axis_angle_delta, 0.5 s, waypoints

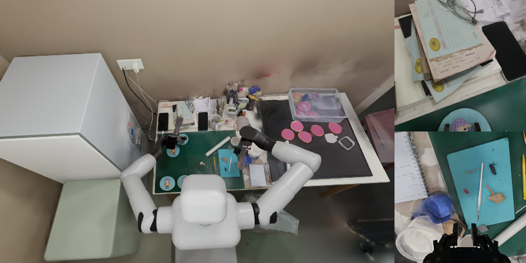R 396 -255 130, 1 1 -100, 28 96 1, 21. L 602 129 37, 56 -18 -81, -31 -95 0, 42. Camera -90 19 1364, 48 -1 -88, -6 -100 -2

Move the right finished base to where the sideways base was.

right rotation: 0.75 -0.07 0.65 0.1; gripper: 2.1
left position: -4.1 1.1 5.0; rotation: -0.45 -0.85 -0.27 0.2; gripper: 4.2
